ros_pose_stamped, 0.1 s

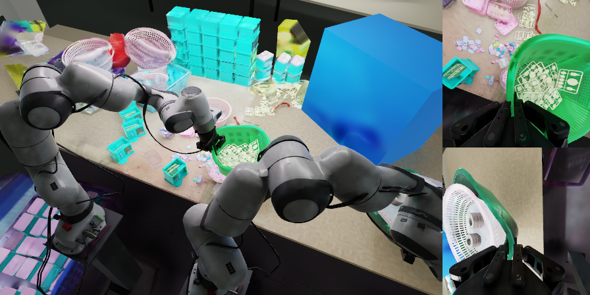R 316 -889 203, 46 -4 -89, -88 9 -47, 12. L 425 -123 213, 12 -19 -97, 50 -84 23, 4. Camera -258 -435 1117, 60 25 -76, 38 -92 0
right_pose: {position: {x: 0.3156, y: -0.8886, z: 0.2033}, orientation: {x: -0.652, y: 0.719, z: -0.174, w: 0.165}}
right_gripper: {position: 0.0122}
left_pose: {position: {x: 0.4252, y: -0.1227, z: 0.2128}, orientation: {x: 0.957, y: 0.265, z: 0.032, w: 0.110}}
left_gripper: {position: 0.0044}

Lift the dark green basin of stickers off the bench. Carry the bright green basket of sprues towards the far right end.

right_pose: {position: {x: 0.3142, y: -0.8895, z: 0.2038}, orientation: {x: -0.652, y: 0.719, z: -0.176, w: 0.168}}
right_gripper: {position: 0.0000}
left_pose: {position: {x: 0.4237, y: -0.2389, z: 0.2067}, orientation: {x: 0.958, y: 0.258, z: 0.033, w: 0.119}}
left_gripper: {position: 0.0004}
